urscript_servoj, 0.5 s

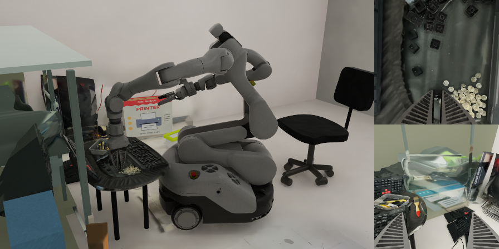R joints -128 4 9 -163 4 -16 7, 336 -263 213, 93 0 -36, 1 -100 2, 119. L joints -38 45 111 -84 -45 60 -42, 525 283 27, -1 1 -100, -87 -50 1, 13. Base. Camera 249 1891 837, -4 -94 -34, -100 4 0
servoj([-2.2395, 0.0622, 0.1561, -2.8486, 0.0778, -0.2753, 0.1160]) # right
rq_move(3) # right
servoj([-0.6591, 0.7891, 1.9315, -1.4696, -0.7785, 1.0515, -0.7341]) # left
rq_move(227) # left
set_base([0.000, 0.000, 0.0000])

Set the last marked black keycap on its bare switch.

servoj([-0.7811, 0.8460, 2.0622, -1.6096, -0.6130, 0.8759, -0.8739]) # left
rq_move(233) # left
set_base([0.000, 0.000, 0.0002])
